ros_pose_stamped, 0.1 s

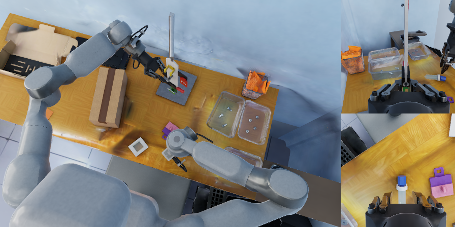R 331 -171 70, 14 -8 -99, 51 86 0, 47. L 550 -27 203, -28 -85 -45, -95 32 -2, 18. Camera 123 -169 1282, 26 9 -96, 31 -95 0
right_pose: {position: {x: 0.3306, y: -0.1706, z: 0.0697}, orientation: {x: 0.263, y: 0.961, z: -0.020, w: 0.079}}
right_gripper: {position: 0.0472}
left_pose: {position: {x: 0.5504, y: -0.0271, z: 0.2035}, orientation: {x: 0.493, y: -0.696, z: 0.310, w: 0.421}}
left_gripper: {position: 0.0180}

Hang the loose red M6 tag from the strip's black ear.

right_pose: {position: {x: 0.3297, y: -0.1704, z: 0.0693}, orientation: {x: 0.258, y: 0.962, z: -0.024, w: 0.083}}
right_gripper: {position: 0.0477}
left_pose: {position: {x: 0.5524, y: -0.0258, z: 0.2044}, orientation: {x: 0.491, y: -0.698, z: 0.308, w: 0.421}}
left_gripper: {position: 0.0005}
